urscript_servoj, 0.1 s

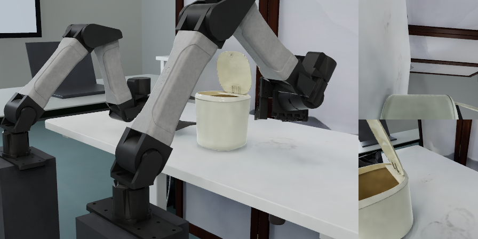R joints -5 122 80 8 -67 -26, 503 -144 92, 41 89 -22, 89 -44 -11, 74. L joints 3 135 60 75 50 -95, 485 116 74, 68 -74 0, 7 6 100, 68. Camera -436 -885 336, 64 74 -21, 76 -65 0
servoj([-0.0852, 2.1325, 1.4031, 0.1311, -1.1617, -0.4474]) # right
rq_move(0) # right
servoj([0.0481, 2.3637, 1.0502, 1.3092, 0.8788, -1.6583]) # left
rq_move(21) # left

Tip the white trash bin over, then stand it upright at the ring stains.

servoj([0.0091, 2.1354, 1.3985, 0.1443, -0.9313, -0.4537]) # right
servoj([-0.0193, 2.3656, 1.0461, 1.3150, 0.8759, -1.6583]) # left
